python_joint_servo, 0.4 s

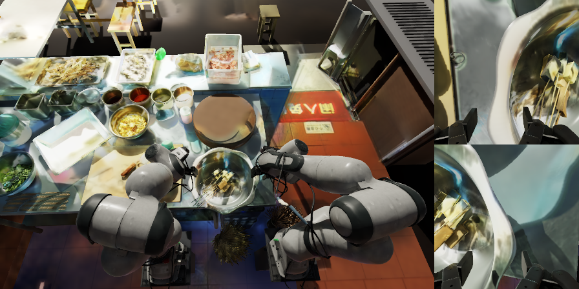R joints 31 -17 -18 -168 35 152 -16, 318 -177 124, -1 37 -93, -6 -93 -37, 66. L joints 13 -16 -30 -166 -57 148 34, 335 183 122, 6 -34 -94, -3 -94 34, 63. Camera -122 49 1249, 50 -1 -87, -3 -100 0
right.servo_j([0.537, -0.294, -0.322, -2.937, 0.617, 2.647, -0.281])
right.gripper.move(0.066)
left.servo_j([0.232, -0.284, -0.529, -2.895, -0.987, 2.583, 0.589])
left.gripper.move(0.063)

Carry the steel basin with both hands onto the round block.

right.servo_j([0.644, -0.118, -0.350, -2.885, 0.820, 2.716, -0.429])
left.servo_j([0.207, -0.095, -0.548, -2.852, -1.059, 2.719, 0.679])
